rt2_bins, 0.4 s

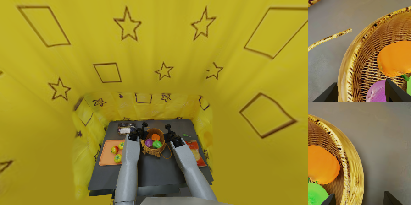R 518 -56 179, 60 20 -78, 30 -95 -2, 43. L 544 136 173, 54 -37 -75, -54 -84 3, 43. Base. Camera 158 61 985, 69 0 -73, 0 -100 0

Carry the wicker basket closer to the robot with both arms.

0 134 138 98 125 141 128 131 133 133 101 129 128 131 130 128 128 128
